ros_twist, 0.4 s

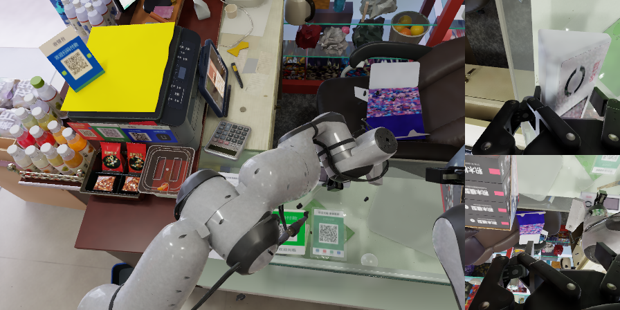R 349 -361 385, 49 -2 -87, 2 100 -2, 89. L 523 -155 8, 17 29 -94, -98 8 -16, 72. Camera 4 8 1104, 47 12 -87, 6 -99 -11

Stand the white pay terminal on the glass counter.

right_twist: {linear: {x: 0.000, y: 0.000, z: 0.000}, angular: {x: 0.00, y: 0.00, z: 0.00}}
right_gripper: {position: 0.089}
left_twist: {linear: {x: 0.001, y: 0.000, z: -0.010}, angular: {x: -0.01, y: 0.00, z: 0.00}}
left_gripper: {position: 0.031}
